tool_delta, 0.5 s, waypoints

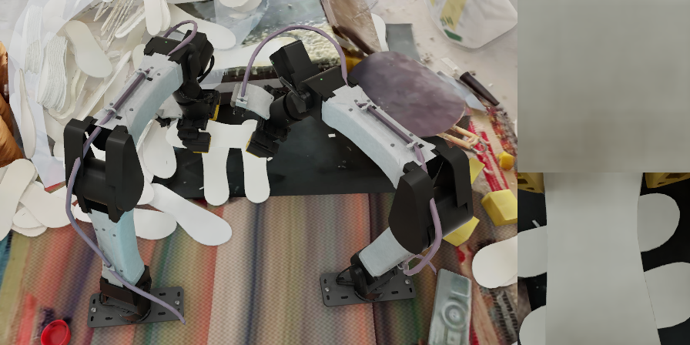R -11 680 512, -56 79 24, 21 -14 97, 85. L -120 730 537, 18 98 4, 16 -7 99, 75. Camera 893, -1 86 51, 100 1 0

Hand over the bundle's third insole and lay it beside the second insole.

R498496504502500500499 L494503499499500504495
